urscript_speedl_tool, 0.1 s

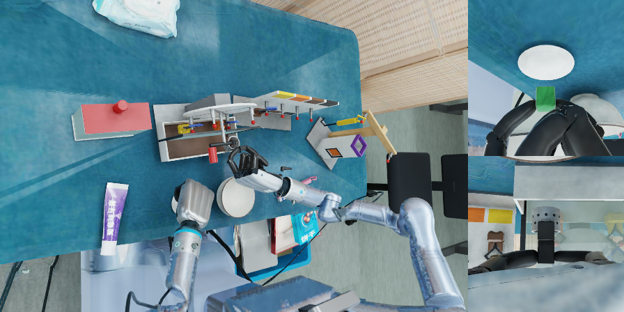R 478 681 70, -15 56 82, -98 0 -18, 17, tips -6 99 109, -24 113 138, -25 80 84, -39 82 69, -57 80 61. L 365 742 -75, 54 80 -27, 45 0 89, 17, tips 24 95 110, 55 110 137, 46 80 85, 53 84 62, 67 80 48. Camera 797, 55 83 6, 83 -55 0

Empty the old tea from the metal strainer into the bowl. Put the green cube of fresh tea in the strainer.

speedl(in_tool([0.000, 0.000, 0.000, 0.00, 0.00, 0.00]), a=5) # right
rq_move(255) # right
set_thumb([0.000, 0.000, 0.000]) # right
set_index([0.000, 0.000, 0.000]) # right
set_middle([0.000, 0.000, 0.000]) # right
set_ring([0.000, 0.000, 0.000]) # right
set_little([0.000, 0.000, 0.000]) # right
speedl(in_tool([0.000, 0.000, 0.000, 0.00, 0.00, 0.00]), a=5) # left
rq_move(255) # left
set_thumb([0.000, 0.000, 0.000]) # left
set_index([0.000, 0.000, 0.000]) # left
set_middle([0.000, 0.000, 0.000]) # left
set_ring([0.000, 0.000, 0.000]) # left
set_little([0.000, 0.000, 0.000]) # left
